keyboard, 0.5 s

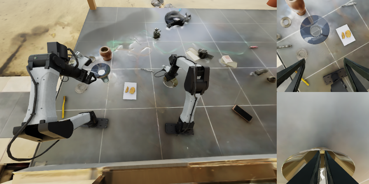R 294 733 496, 0 100 0, 88 0 48, 13. L -292 489 350, 21 89 41, 90 -1 -44, 98. Camera 750, 3 89 45, 100 -3 0

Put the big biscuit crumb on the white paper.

R> a22 r53 s12 q3 x4
